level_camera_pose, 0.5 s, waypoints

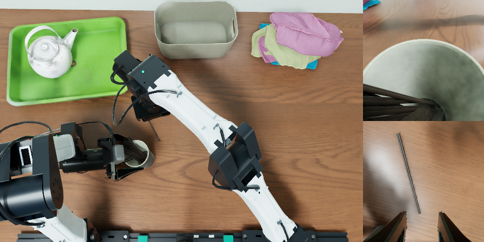R -48 816 303, 2 100 4, 96 -3 28, 25. L -94 838 186, 96 23 14, 14 0 -99, 66. Camera 904, 3 94 33, 100 -3 0
R488704326502600504596497528025 L477709296596523514514500401066

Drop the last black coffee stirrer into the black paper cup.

R486707325500600502596500528026 L477710296596523513513500401065
